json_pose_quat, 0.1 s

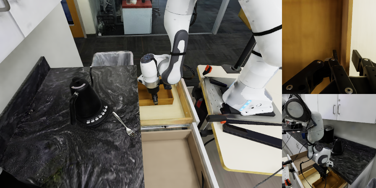R 404 -102 96, -20 -4 -98, -15 99 -1, 31. Camera 451 528 847, 5 -67 -74, -100 -8 0
{"arm": {"position": [0.404, -0.102, 0.096], "rotation": [0.099, 0.075, -0.992, 0.010], "gripper": 0.031}}

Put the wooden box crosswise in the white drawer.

{"arm": {"position": [0.412, -0.100, 0.085], "rotation": [0.087, 0.074, -0.993, 0.005], "gripper": 0.004}}
